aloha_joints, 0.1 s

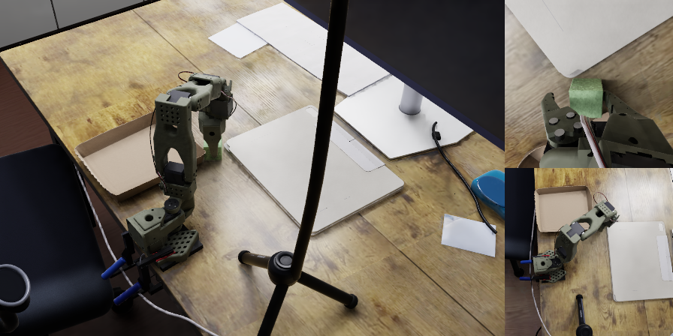R joints -35 7 18 64 20, 169 119 24, 1 1 -100, -62 -78 -1, 53. Camera -318 -604 797, 45 56 -69, 78 -63 0
[-0.605, 0.129, 0.309, 1.117, 0.342, 0.46]

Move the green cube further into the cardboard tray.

[-0.611, 0.143, 0.297, 1.116, 0.342, 0.09]
